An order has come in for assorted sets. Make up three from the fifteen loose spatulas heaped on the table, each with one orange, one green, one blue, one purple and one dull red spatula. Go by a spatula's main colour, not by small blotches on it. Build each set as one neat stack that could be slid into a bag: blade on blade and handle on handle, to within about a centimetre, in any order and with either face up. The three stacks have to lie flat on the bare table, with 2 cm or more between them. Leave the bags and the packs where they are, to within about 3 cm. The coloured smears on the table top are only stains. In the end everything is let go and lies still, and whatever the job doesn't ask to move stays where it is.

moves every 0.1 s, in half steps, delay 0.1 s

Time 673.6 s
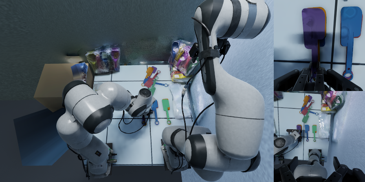C561 R576649369500600500600500507090e567638271 L512793354500600496600501504014e455637309

L509510506
L509506508
L509504508
L509502508504498499490
L507502505
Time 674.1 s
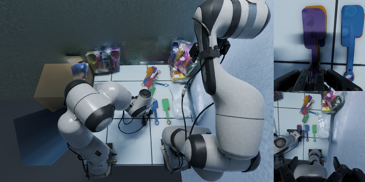C561 R576649369500600500600500507090e567638271 L512795354500600496600501505014e456638311

L506502503
L504502503
hold
hold
hold
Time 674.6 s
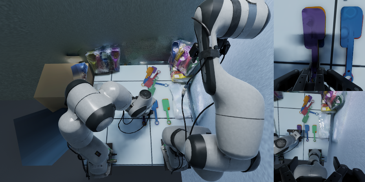C561 R576649369500600500600500507090e567638271 L513795354500600498600500505014e457638311

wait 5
L500500500500500500514
L500500500500500500514
L500500500500500500514
L498498500500500500507
L498492500
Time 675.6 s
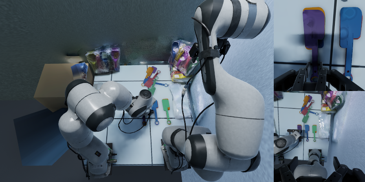C561 R576649369500600500600500507090e567638271 L513795355500600498600500505028e457638311

L498486500
L502470511500502500508
L502456519500504502508
L507444548500514502507
L510436573500522502500
L516440615500532500500
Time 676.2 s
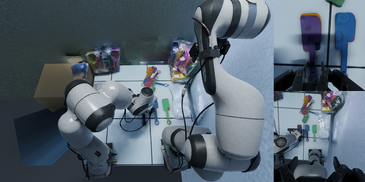C561 R576649369500600500600500507090e567638271 L515792357500600498600500504036e457638311

L521450645500536500500
L525468666500540502500
L531488673500542502500
L539506675497542504500
L546516674495542503500
